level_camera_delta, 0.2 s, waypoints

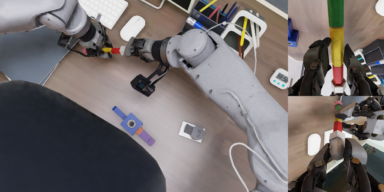R -41 760 275, -71 66 24, -61 -75 23, 23. L -120 823 299, 37 92 -14, 34 0 94, 20. Camera 967, 0 98 18, 100 0 0

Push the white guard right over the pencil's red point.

R494506498500498500477 L509494494499501497480
